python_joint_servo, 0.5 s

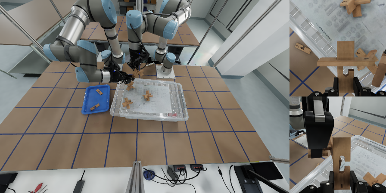R joints 88 -79 87 -57 -41 212, 442 -50 352, -41 77 -48, 84 52 12, 29. L joints -123 -94 -84 -92 89 -79, 365 -24 364, 0 -1 -100, 71 -70 0, 28. Camera 870 7 819, -49 7 -87, 2 100 6
right.servo_j([1.543, -1.381, 1.522, -0.987, -0.711, 3.707])
right.gripper.move(0.029)
left.servo_j([-2.148, -1.640, -1.465, -1.604, 1.562, -1.382])
left.gripper.move(0.028)

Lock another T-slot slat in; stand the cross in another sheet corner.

right.servo_j([1.550, -1.394, 1.544, -1.008, -0.709, 3.725])
right.gripper.move(0.000)
left.gripper.move(0.000)
